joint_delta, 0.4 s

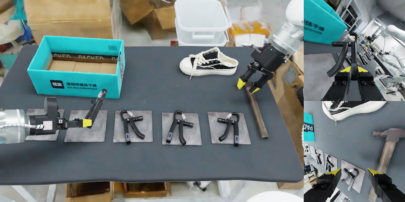R joints -20 62 -11 74 -37 2 83, 819 -410 101, -25 47 -85, 10 -85 -51, 66. L joints 69 109 28 114 46 43 -37, 648 190 109, 32 -86 -39, -55 -50 67, 16. Camera 141 -4 849, 63 -3 -77, -2 -100 2

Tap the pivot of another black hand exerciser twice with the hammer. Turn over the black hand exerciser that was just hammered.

R528513520482530471464500 L423523492485397458527484
